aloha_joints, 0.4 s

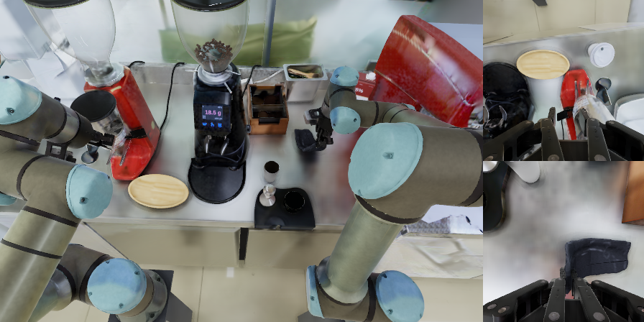R joints 86 -74 109 -125 -90 77, 545 -240 92, 0 0 -100, 99 16 0, 9. L joints 75 -135 125 -104 -83 -6, 317 418 343, 42 2 -91, 11 99 7, 38. Camera -114 49 934, 55 0 -83, 4 -100 2
[1.312, -2.360, 2.180, -1.820, -1.452, -0.097, 0.43, 1.494, -1.291, 1.895, -2.176, -1.578, 1.348, 0.10]

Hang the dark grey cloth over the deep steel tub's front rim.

[1.312, -2.360, 2.180, -1.820, -1.452, -0.097, 0.43, 1.501, -1.308, 1.825, -2.090, -1.578, 1.355, 0.00]
